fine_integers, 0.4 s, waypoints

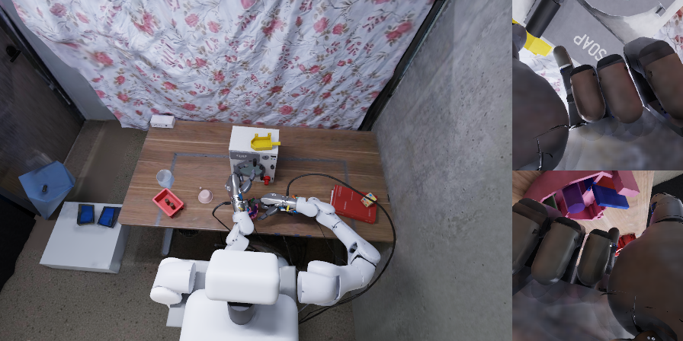R 394 -16 93, -35 48 -80, -80 -60 -1, 47, tips -68 -133 233, -66 -192 232, -25 -141 141, -5 -144 132, 11 -151 128. L 546 31 276, 81 -56 -18, 57 82 0, 30, tips -71 144 216, -71 186 220, -35 149 126, -21 153 116, -2 162 108. Camera -126 -21 1383, 52 2 -86, 7 -100 2
39411,-1596,9321,-24456,12214,8103,4711,-6763,-13322,23348,-6649,-19174,23235,-2471,-14146,14111,-513,-14352,13152,1077,-15131,12819,54586,3126,27563,5305,16881,-4414,2986,-7052,14396,21597,-7139,18558,21969,-3483,14920,12552,-2146,15347,11624,-248,16218,10835

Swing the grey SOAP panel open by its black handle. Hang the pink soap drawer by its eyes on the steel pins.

39983,911,5277,-24224,12518,8082,4967,-6734,-13380,23343,-6621,-19103,23226,-2472,-14146,14110,-513,-14352,13152,1076,-15132,12818,58163,1393,26782,5370,16878,-4471,3270,-7019,14462,21580,-7108,18491,21954,-3486,14924,12543,-2147,15348,11621,-249,16218,10835
